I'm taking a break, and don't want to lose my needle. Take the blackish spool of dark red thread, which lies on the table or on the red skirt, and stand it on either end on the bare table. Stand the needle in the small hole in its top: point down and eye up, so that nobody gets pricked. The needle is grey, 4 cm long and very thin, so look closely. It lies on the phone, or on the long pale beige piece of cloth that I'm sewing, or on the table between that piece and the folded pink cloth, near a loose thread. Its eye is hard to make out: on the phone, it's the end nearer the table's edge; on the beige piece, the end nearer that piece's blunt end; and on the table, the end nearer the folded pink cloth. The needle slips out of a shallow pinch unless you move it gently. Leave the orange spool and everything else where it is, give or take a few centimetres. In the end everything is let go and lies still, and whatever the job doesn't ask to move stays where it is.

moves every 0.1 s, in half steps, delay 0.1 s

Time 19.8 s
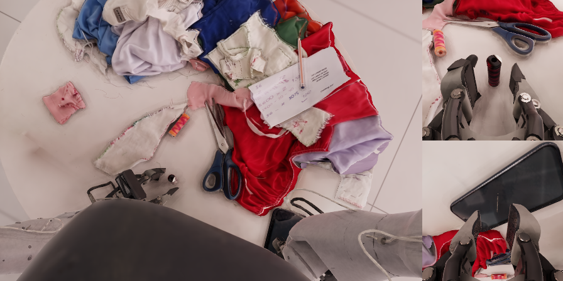C580 R540767240500600500424500435033e567628241 L474764276582522553555499416038e382682233

L458482473
L458474473
L468478479
L479484486
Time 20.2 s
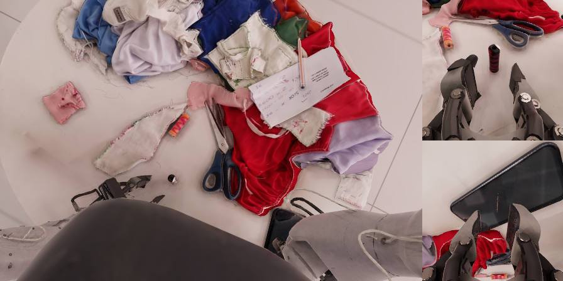C580 R540767240500600500424500435033e567628241 L467760271582522553555499416038e376678231

L490492495
L496496499
hold
hold
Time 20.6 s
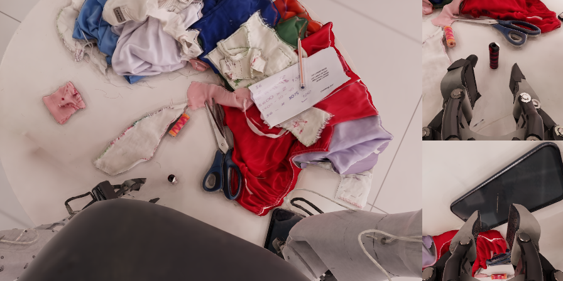C580 R540767240500600500424500435033e567628241 L465759270582522553555499416038e374676231

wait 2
R501504496500502500480
R502508493499502498480
R501510491499502498487e484504509
R501512489498502501500e480504510
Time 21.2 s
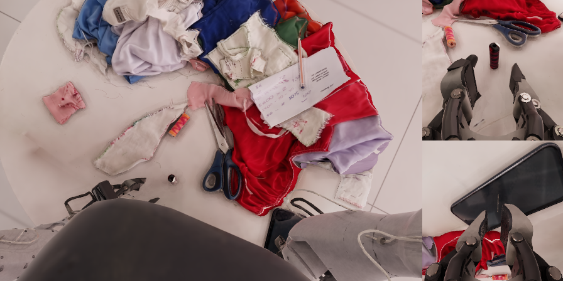C580 R541767240501600500423501436015e567629241 L465759270582522553555499416038e374676231

R501512491498502501500
R502510493
R498510494
R500514494
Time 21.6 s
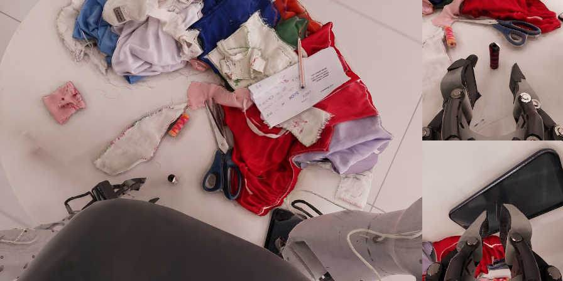C580 R541769239500600500422500437013e565630242 L465759270582522553555499416038e374676231

R501512496e485508507
R499508496e482504510
R499506498
R499506498
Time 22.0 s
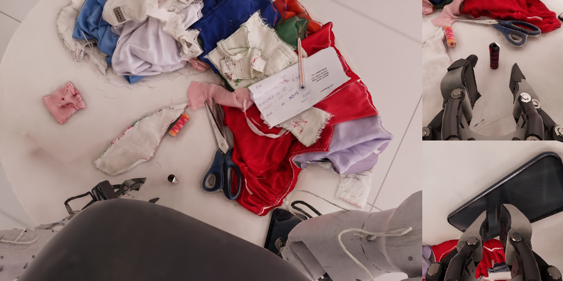C580 R541771238501600500422500437013e563631243 L465759270582522553555499416038e374676231

R499506496
R498506494
R498506494
R499506496
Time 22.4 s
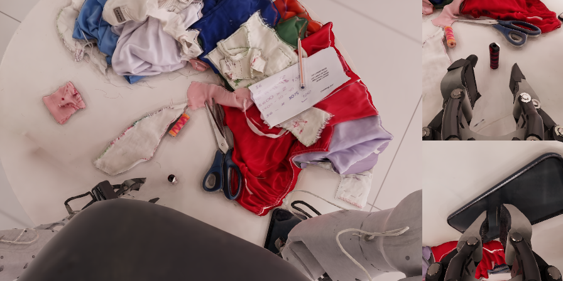C580 R541772238501600500422500437013e563632243 L465759270582522553555499416038e374676231

R499506498
R499508496
R496508495
R500500500
